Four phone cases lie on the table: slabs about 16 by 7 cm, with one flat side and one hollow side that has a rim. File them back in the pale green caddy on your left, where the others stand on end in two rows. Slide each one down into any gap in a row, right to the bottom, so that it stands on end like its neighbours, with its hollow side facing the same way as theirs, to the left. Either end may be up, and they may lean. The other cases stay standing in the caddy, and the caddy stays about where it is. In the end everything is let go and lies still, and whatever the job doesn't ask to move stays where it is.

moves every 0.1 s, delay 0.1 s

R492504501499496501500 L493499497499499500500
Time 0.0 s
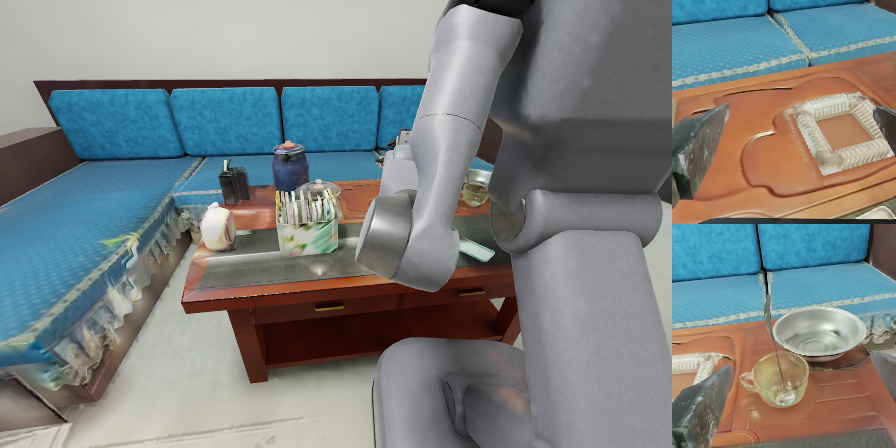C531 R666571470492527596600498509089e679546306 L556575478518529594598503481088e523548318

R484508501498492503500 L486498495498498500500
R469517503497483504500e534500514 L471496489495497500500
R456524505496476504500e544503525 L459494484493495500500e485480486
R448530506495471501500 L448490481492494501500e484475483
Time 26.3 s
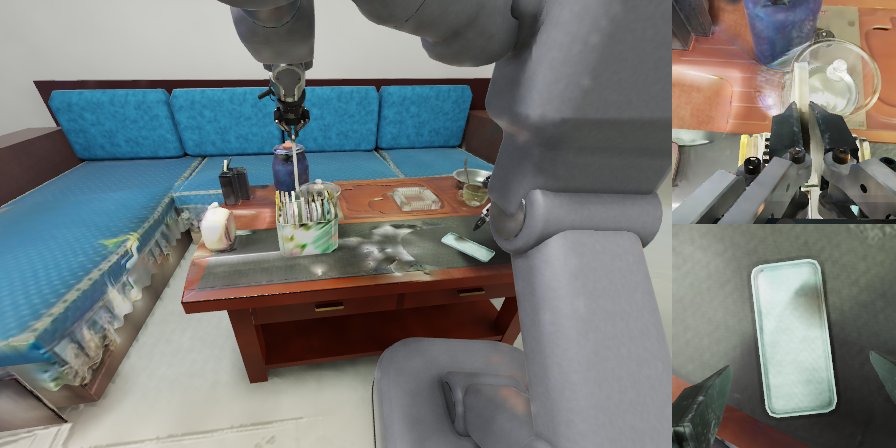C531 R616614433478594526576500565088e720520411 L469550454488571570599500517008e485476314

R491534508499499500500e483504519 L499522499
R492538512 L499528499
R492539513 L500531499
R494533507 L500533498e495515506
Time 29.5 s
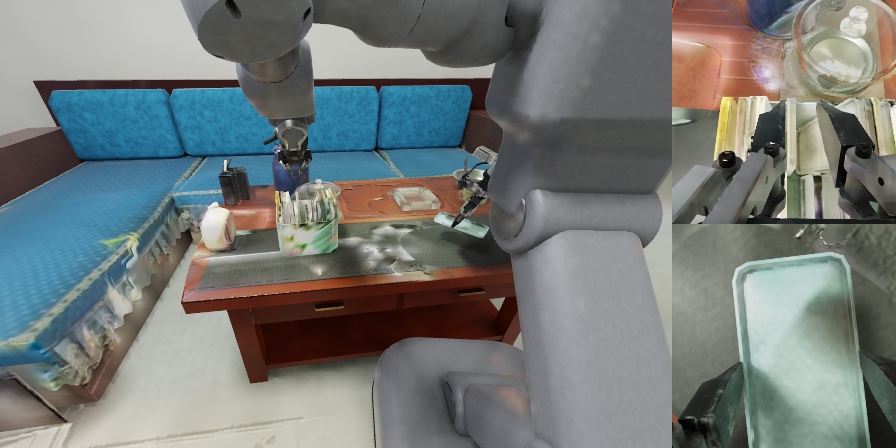C531 R601616442472594521563502577073e705507433 L470573451488571569599500517030e483484316

R497495502501498500490 L501477494501500501540
R498498499 L501489497500501500528
Re495491506 L500497498500500500516
Re496492505 L499500499500500500505
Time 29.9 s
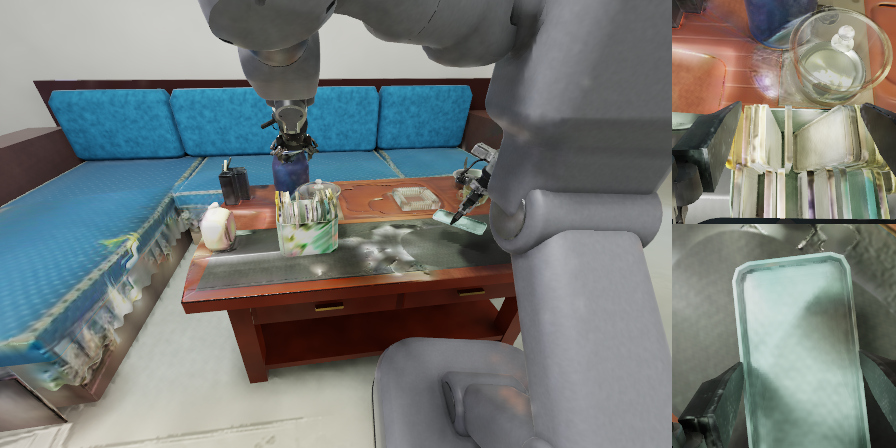C531 R600614443471593521562501579073e703503435 L470565449489571570599500516077e487483311

hold
hold
L498501499
hold
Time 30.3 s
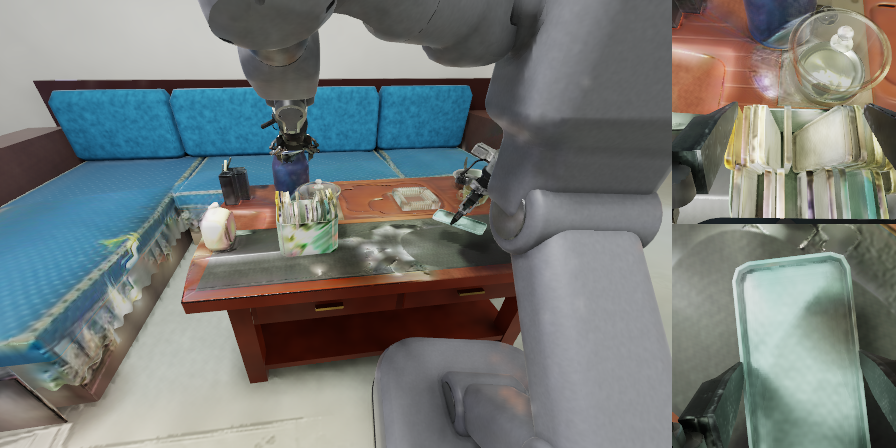C531 R600614443471593521562501579073e703502436 L470565449489571570599500516079e487483311

hold
hold
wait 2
R499497501500496500490 L507502501503502505500
R498495501500492501490 L513505501507504509500
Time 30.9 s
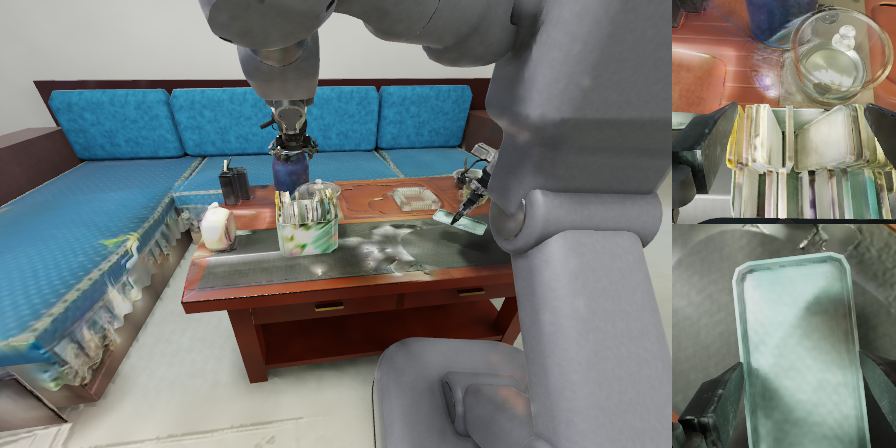C531 R600614442471593521561501580073e703501436 L470565449488570571599502516079e487482311

R498490504502484502490 L533513501512509516500
R499486505503477502490e498460507 L543517501517513524500
R500483508503474502490e494451510 L558522498517517525500e496514505
R499482511504472502490 L559524498516519526500e489525514
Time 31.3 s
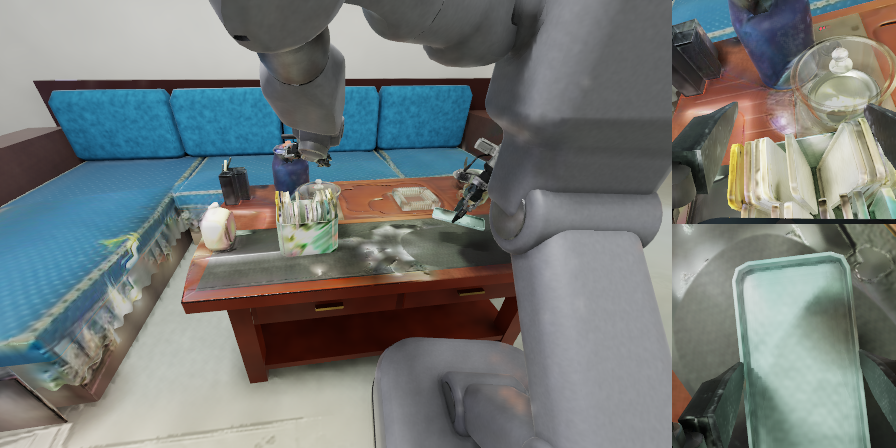C531 R597609441462592512537503593073e703491437 L480568451480548585595532504079e488484310

R500482511504472502490 L559523498515520527460
R499482510504472502490 L557524495513521528460
R498482511504472502490e485466506 L558521493510523528460
R497483511503472502490e484471506 L557519492509524529476
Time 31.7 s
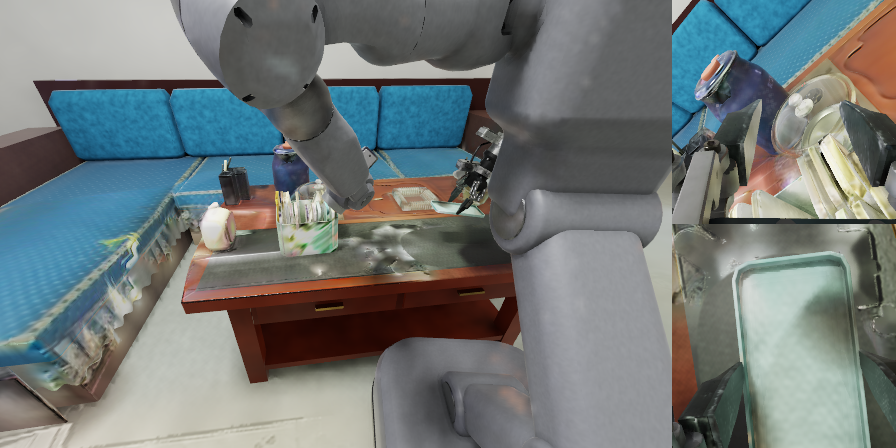C531 R595602442455589497494500600073e699476439 L504574451494522597570570488045e482493317

R498483511504471502490 L558515490508526528487e491514518
R497482511504472503490 L559514488506528526495e489506521
R496482510503472503490 L560509484505530524500
R496483511504471503490 L563506482505533522500
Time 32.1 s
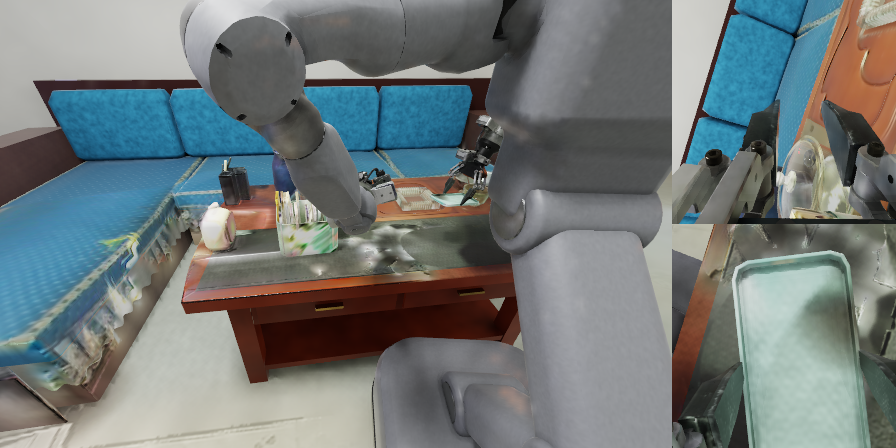C531 R593594442455587480453496588073e693467441 L529579447526516595528593477027e477497326

R495483511504472503490e486498506 L564503477504535517500
R494482510503472503490e487504506 L564500474504537514500
R491482509503473504490 L564495472505539510500
R491484508503475503490 L563492471505539506500
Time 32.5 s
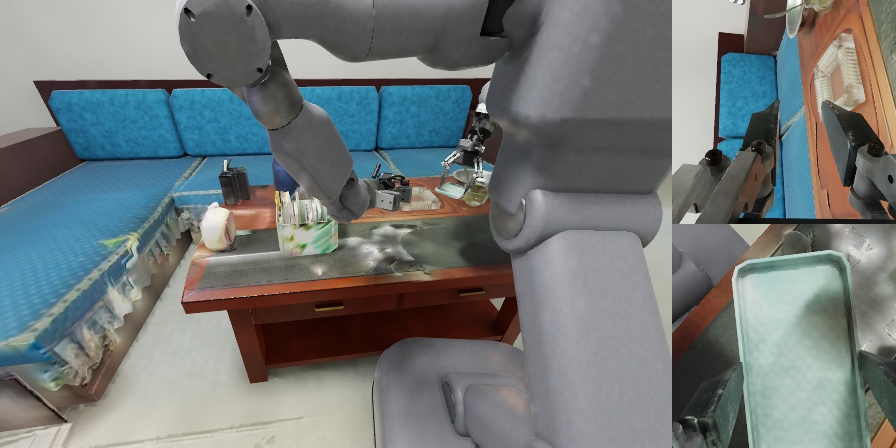C531 R592587444463586465421490560073e686465444 L556580438567522571492597478027e469491344

R494489507502482502490 L555494478503531502500
R495492508502489502490e498511503 L549495486502524500500
R498496505501495501490e506514501 L539499497502514500500
R496498501 L531499512502504499500
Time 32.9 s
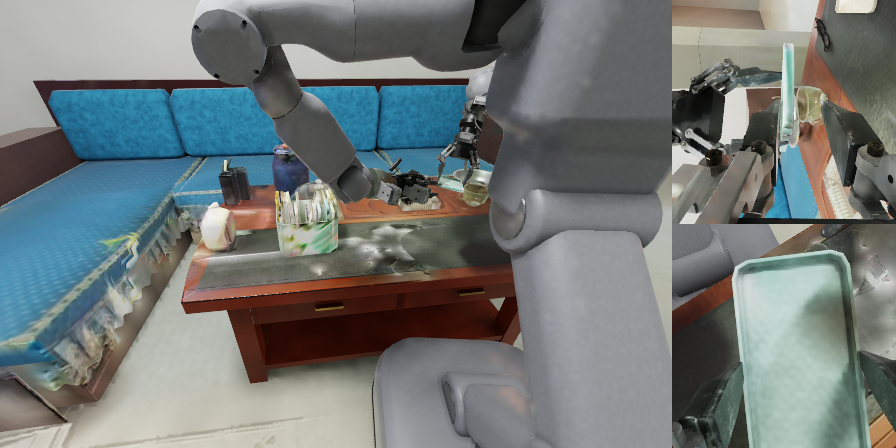C531 R590583446471586459409487539073e681466445 L578580429589524538480597487027e465493360

R498500501 L522500511
R499501502 L515498508
R500501502 L507498504
Re505506499 L503498502
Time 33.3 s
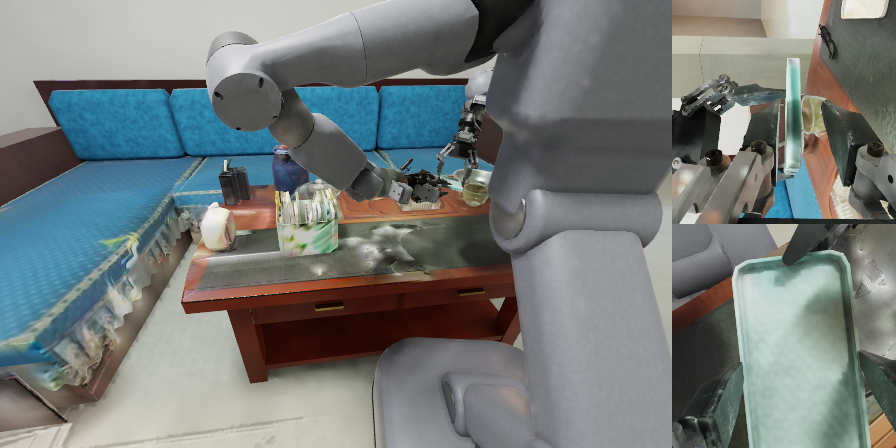C531 R589582446470586459409487539073e682468446 L586580433590523537480597488027e469506353

Re505506499 L502498500
L501498500
hold
hold
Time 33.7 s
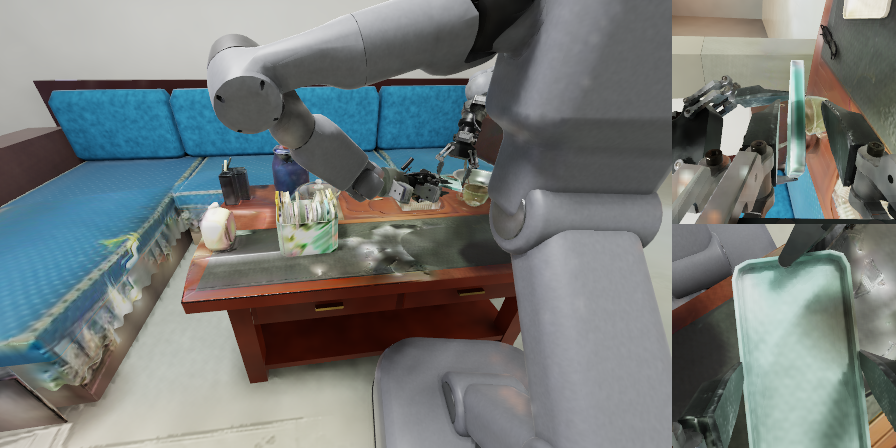C531 R589582446470586459409486539073e683469446 L586580433590522537480597489027e469506353

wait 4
L502500501500500500492
L503499501500500500492
L503499500500500500475
L501499500500500499478
Re504506499 L500500500500500499488
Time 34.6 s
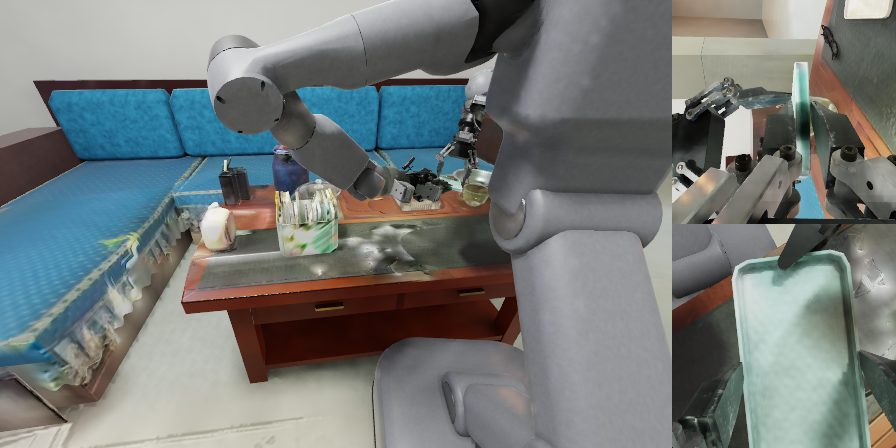C531 R589582446470586459409487539073e683470446 L587580433590523537480597489010e469507353

Re504506499 L500500500500500500493
R500500500500500500516 L500500500500500500493
R500499500500500500516 L500499500500500500493
R503497501500500500513
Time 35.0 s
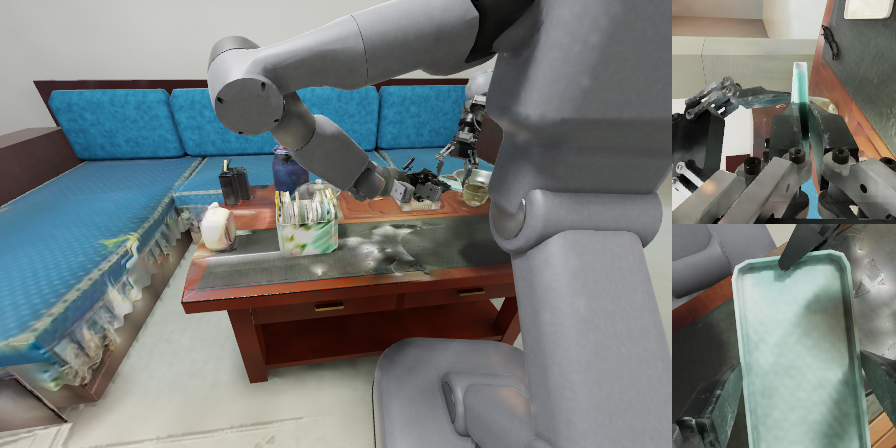C531 R589582446470586459409487539079e684471445 L587580433590522537481597489008e469507353

R506494502500500500505
R513487505e516500494 L494498501498497498493
R518483506e521499491 L487495501496494496493
R524481507 L473491501492488493493
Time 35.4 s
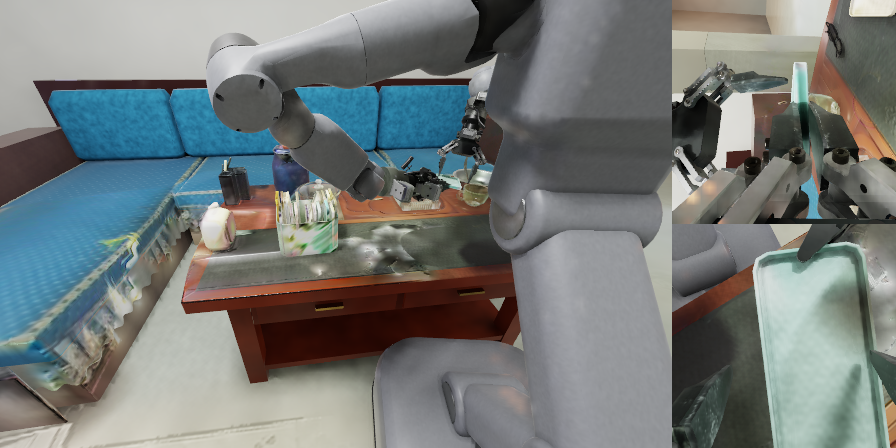C531 R593580447470586459409487539087e688470444 L585578434590520539484598487008e468504354

R531481505 L462488501488483491493
R537484504 L460489498486483491493
R523492502 L476494495491490494493
R526494500 L473492496490488492493
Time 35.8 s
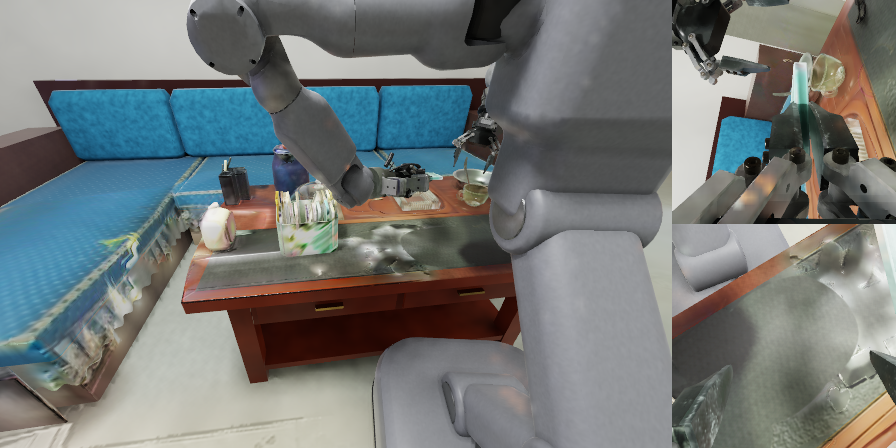C531 R605573450469586459409486539087e698468439 L571573435581516556501596471008e465488358

R534497497501501499500e529505482 L459484501486481488493
R544501500501504498500e536507476 L451483502485478487493
R539509496500508499500 L451481503485478487493
R538516494500510498500 L452481503485478488493e528478434
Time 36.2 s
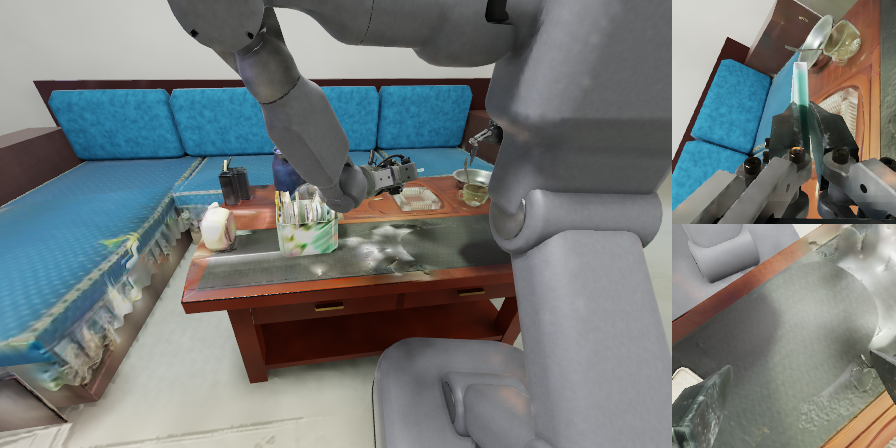C531 R619573450469587461410487542087e709468432 L555568435567515573528586457008e470481340

R539525492499513496500 L453480503486479488493e532477438
R538529492499515496500 L454478503487479487493
R538531491499516496500e528517472 L454479503486479488493
R538532490499516496500e527519471 L455481501485479488493e531465469
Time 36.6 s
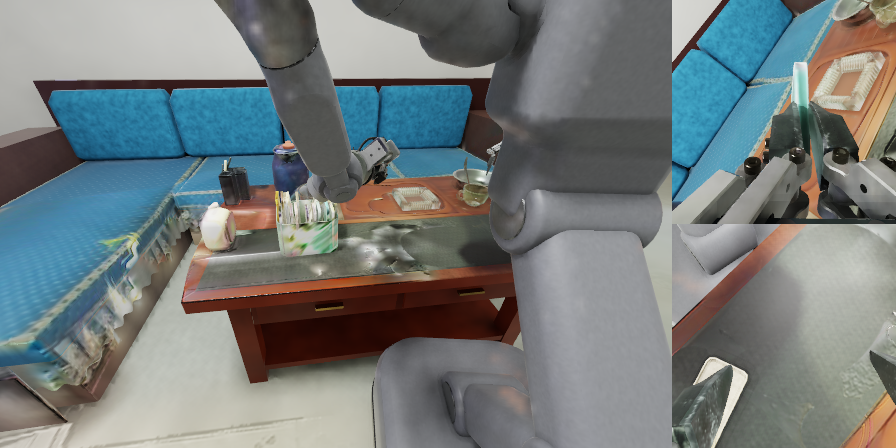C531 R635583450467589468420491559087e720471423 L534560436544521587558568455008e482471319

R535531490499516496500 L457481501486480488493e538473463
R536531491500516495500 L454480503487479487493
R537532491500515495500 L455483504486480488493
R537532490499516496500 L455485503486480489493e539493469
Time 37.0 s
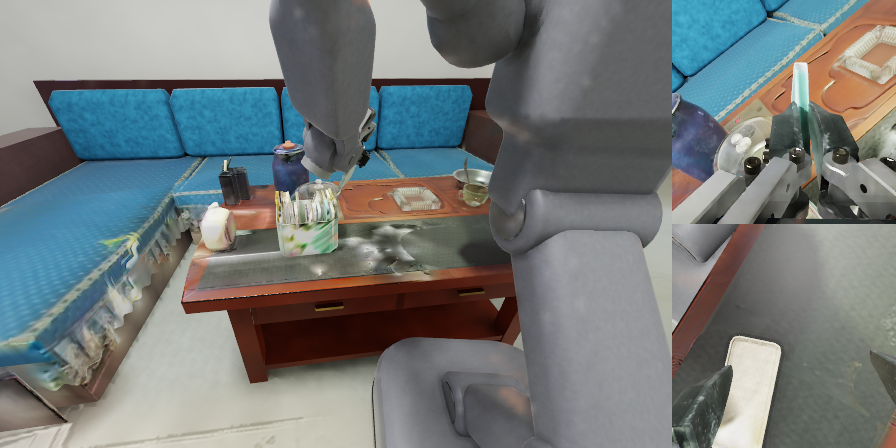C531 R649595448466591477435496576087e730477412 L514554435521535592583543465008e496459307

R538532490499516496500e516516472 L455486504487480488493e532499475
R538532491500516495500e515516473 L455487505487479488493
R531527493500514496500 L455490505487480489493
R526522494499511497500 L455494504486481489493e502513494
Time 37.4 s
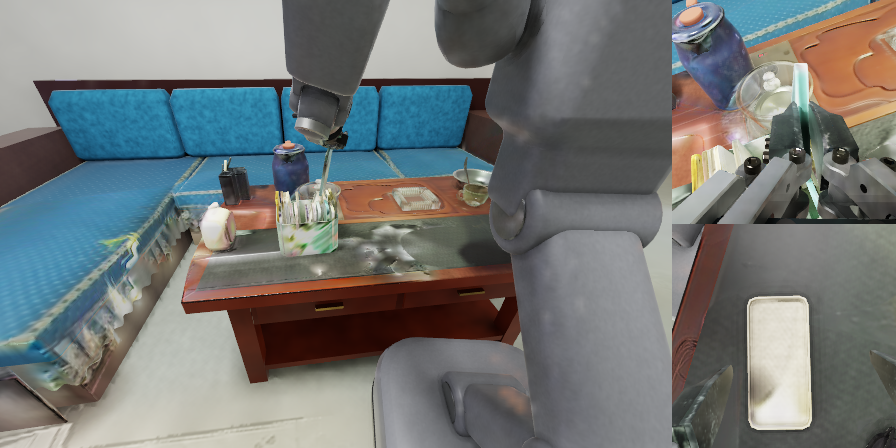C531 R664608446468593484453499588087e735482403 L495550436501551586597519487008e506457300

R519516496499508498500 L455498504487481490493e495525495
R514511497500505499500 L455497506489481490493
R506505498 L468499505492487493493
R503502498 L477498504495492497493e490529500
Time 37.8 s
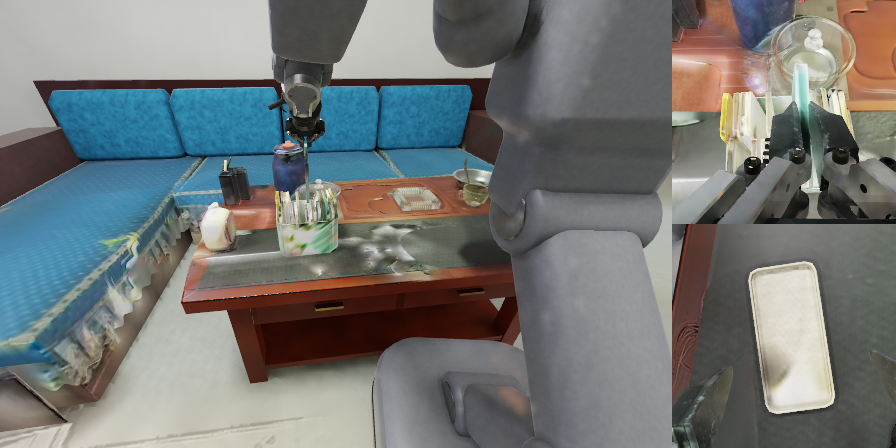C531 R671613445468594487462500592087e737483399 L479551436490568573599502512008e504463300

L489500502497496498493e496528495
L496496505
L499498502
hold
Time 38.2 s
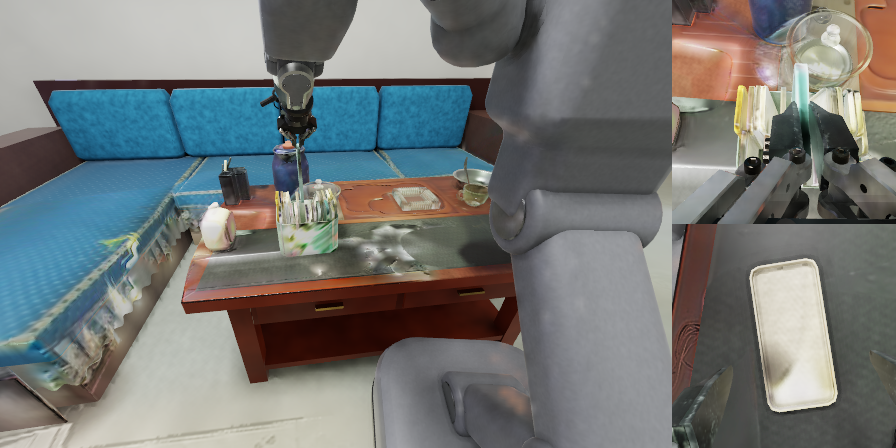C531 R671613445468594487462500592087e737484399 L474551436488571570598500517008e501469300

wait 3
R497506499 L499504500
R495511498 L499507500
R491523495499498499500 L499516499500501501493e499522497
R488533493 L499523500e498527497
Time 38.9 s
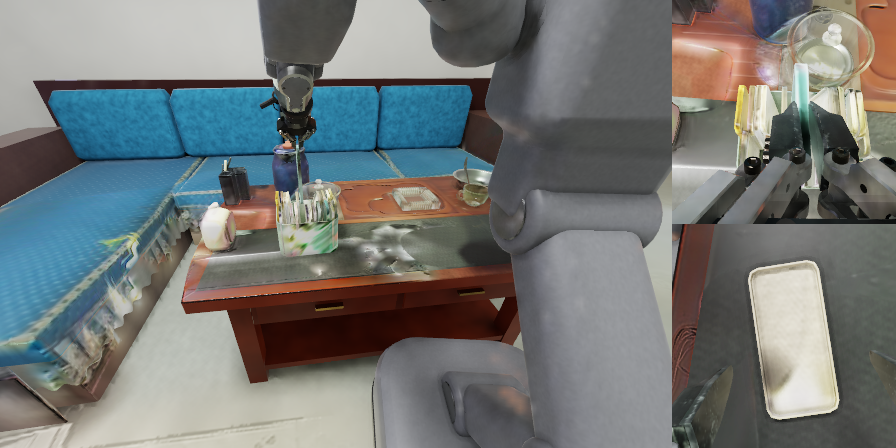C531 R670616445468594487462499592087e736485401 L474553436487571570599501517008e501470300

R486539490499497499500 L502528501
R487541489 L501530500
R490533492e491522513 L501533499
R495526493499498500500e493519507 L501534499e494520504
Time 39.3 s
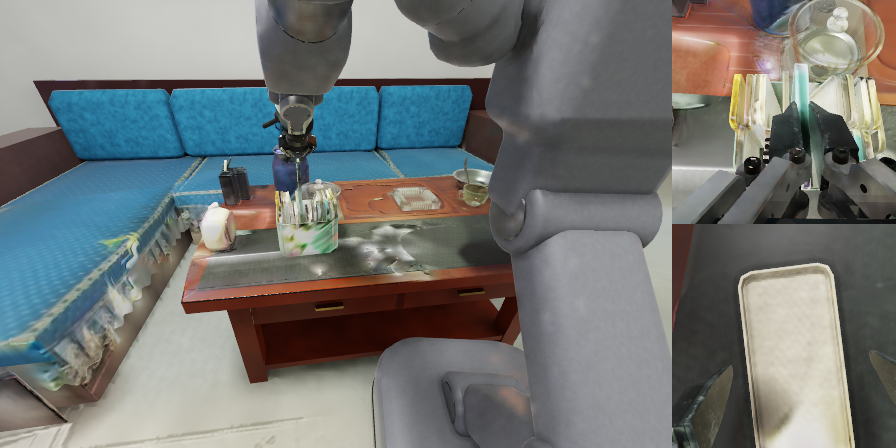C531 R664630442469594486459500591087e732491409 L474564436487570570599502516008e499478301

R497515499 L501535499e495522503
R499509500 L501535500
R500504502 L501535499
L501535498
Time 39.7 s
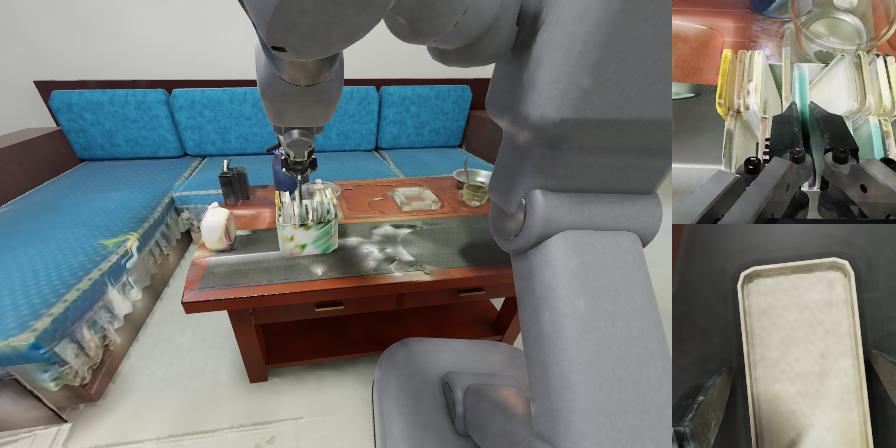C531 R663636441470594485458500591087e730496410 L474577437487570570599502517008e495484303

R500500501500500500473 L500535498
R499500501500500500473 L500535499
R499500501500500500479 L500531499
R500501501500500500488 L501527499e497516505
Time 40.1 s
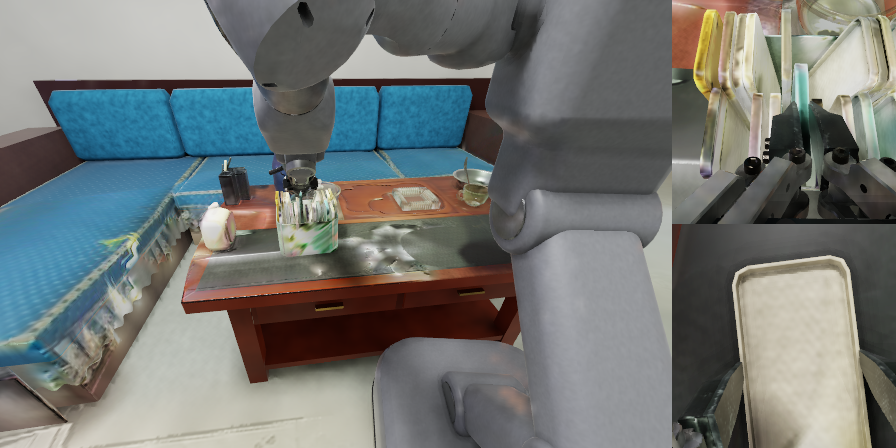C531 R663636441470594485458500591073e730496411 L474590437487570570599501517008e491489307

R500498500500501500488 L501518499e500512502
R500496500500501500488 L501510499
R499491500 L500505499501500500514
R498486502 L500502500
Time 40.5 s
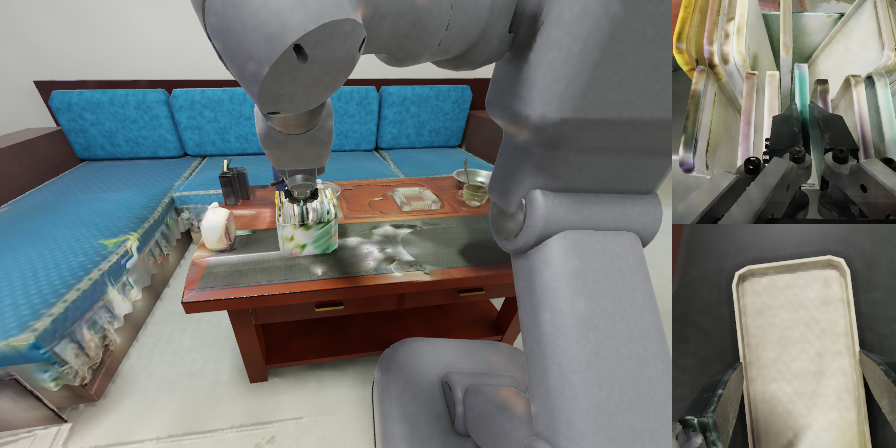C531 R663636441470594485458501591073e730496410 L474596436487570570599501517008e490493308

R492482503500499500490
R486480503501497501490 L501501500500500500494
R477479504501496502490 L501500500500500500491
R473480504500495501490 L501500499500500499493
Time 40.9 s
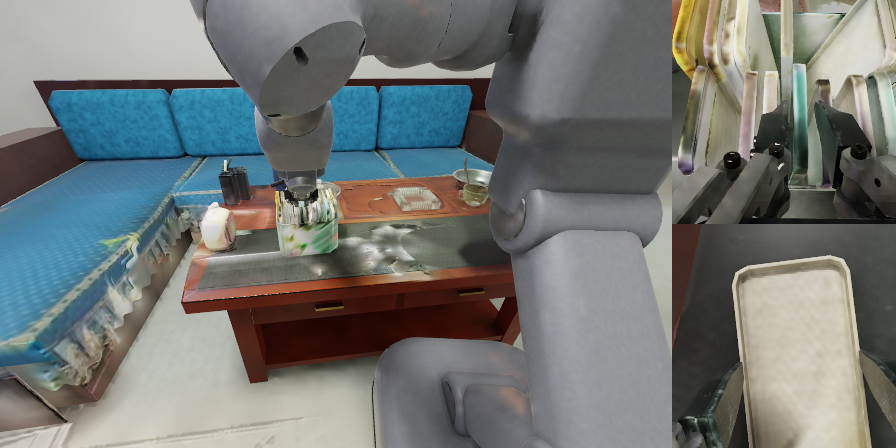C531 R660630441469594485456500590073e731493410 L474597436487570570599501517016e490493308

R466481505500494502490 L500497499
R462482506500494503490e491504513 L499495499
R462483505500494502490e490506513 L500484499
R461484504500494502490 L502473500
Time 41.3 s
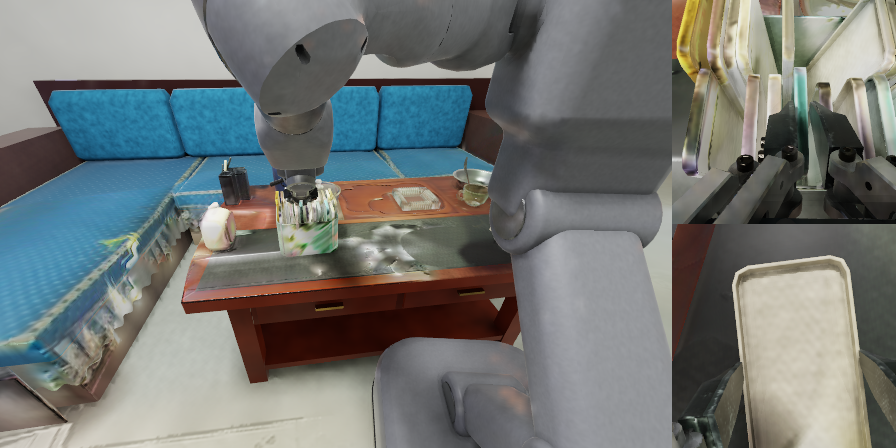C531 R647623442469593482449500586073e727493415 L474595436488570570599500517012e491492307

R461484503500493503490 L501458504
R463485503500493502490 L501450505
R470486505500495501490 L500446507500501501540
R474488504500496502490 L500448508500501501540
